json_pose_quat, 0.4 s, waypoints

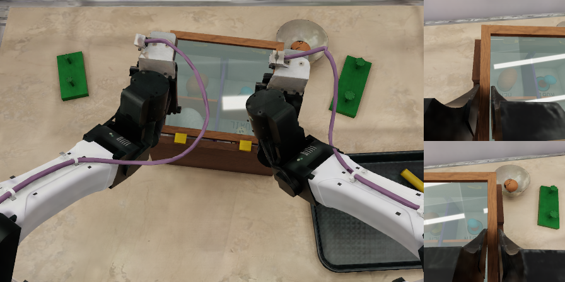R 402 -121 158, 94 -13 -32, -14 -99 0, 15. L 434 89 157, 93 -13 -34, -14 -99 0, 15. Camera 0 2 855, 40 0 -92, -1 -100 0
{"right": {"position": [0.402, -0.121, 0.158], "rotation": [0.041, 0.811, -0.058, 0.581], "gripper": 0.015}, "left": {"position": [0.434, 0.089, 0.157], "rotation": [0.039, 0.817, -0.058, 0.572], "gripper": 0.015}}

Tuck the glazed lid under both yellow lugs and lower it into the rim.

{"right": {"position": [0.391, -0.118, 0.159], "rotation": [0.043, 0.812, -0.054, 0.579], "gripper": 0.000}, "left": {"position": [0.424, 0.093, 0.158], "rotation": [0.040, 0.815, -0.061, 0.575], "gripper": 0.000}}
